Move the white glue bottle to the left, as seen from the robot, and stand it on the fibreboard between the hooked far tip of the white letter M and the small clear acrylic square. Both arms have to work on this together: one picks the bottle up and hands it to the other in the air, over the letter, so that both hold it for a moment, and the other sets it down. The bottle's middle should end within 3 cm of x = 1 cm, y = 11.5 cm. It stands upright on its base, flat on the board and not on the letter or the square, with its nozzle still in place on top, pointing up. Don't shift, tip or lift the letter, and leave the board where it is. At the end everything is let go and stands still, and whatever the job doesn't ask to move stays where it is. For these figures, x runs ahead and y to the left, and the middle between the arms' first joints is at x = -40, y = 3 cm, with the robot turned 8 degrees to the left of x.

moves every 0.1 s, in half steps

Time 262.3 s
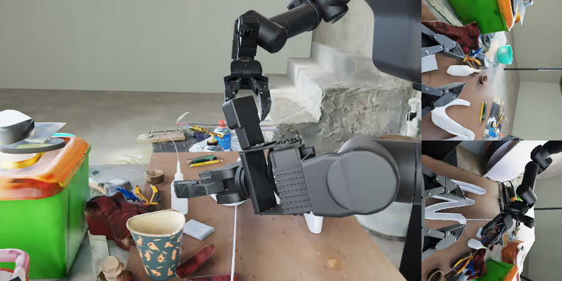C519 R520559449501553415400500499055e588498552 L492577407438537570575500566056e609532334

L549446444
L538454460
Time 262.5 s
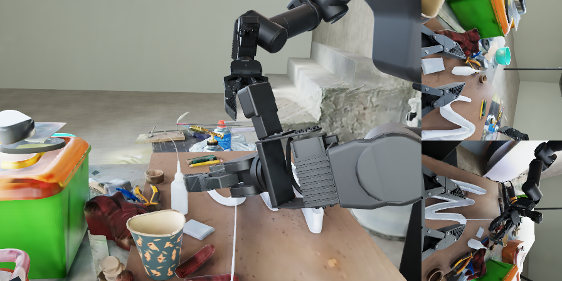C519 R520559449501553415400500499055e588498552 L496572402438537569575500566056e614528329

L526468477
L517482485
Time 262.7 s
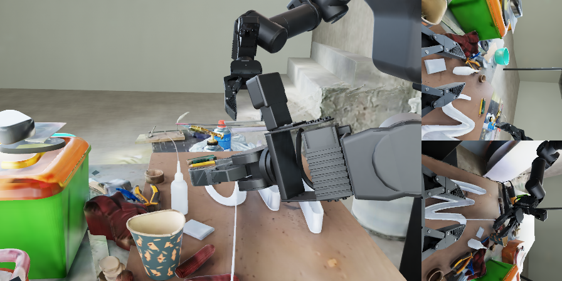C519 R520559449501553415400500499055e588498552 L498569400438537569575500566056e616525327

L510494495
L504498499
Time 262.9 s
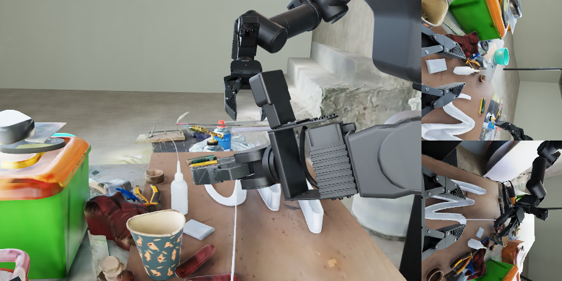C519 R520559449501553415400500499055e588498552 L499568399438537569575500566056e617525327

hold
hold
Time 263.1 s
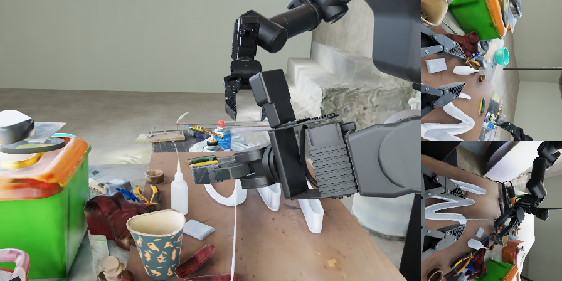C519 R520559449501553415400500499055e588498552 L499568400438537569575500566056e617525327

hold
hold
